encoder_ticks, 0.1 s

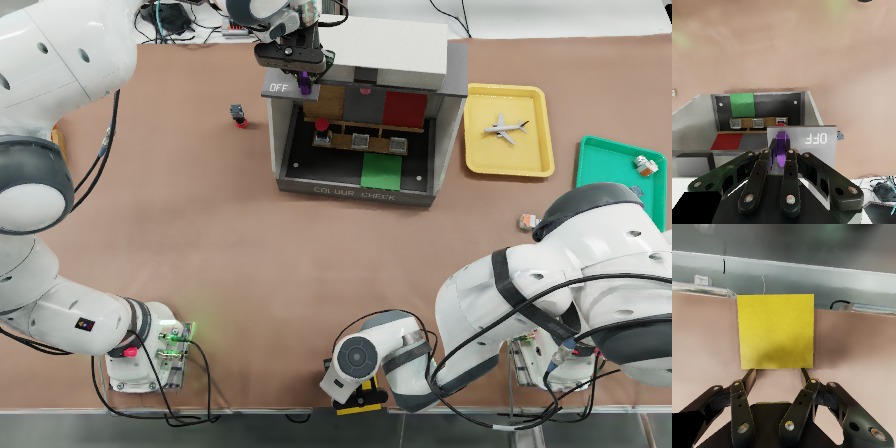R joints 81 26 15 -132 -17 157 -78, -86 -12 8, -1 0 -100, -15 99 1, 70. L joints -19 18 -31 -81 11 98 139, 486 90 389, 1 -1 -100, 16 99 -1, 15. Camera -88 16 1042, 35 1 -94, 0 -100 -1
2969,2341,2223,546,1851,3832,1166,70,1834,2253,1697,1125,2173,3166,3632,15

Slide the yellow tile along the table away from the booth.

2978,2345,2228,565,1854,3810,1178,70,1833,2254,1697,1128,2173,3157,3631,0
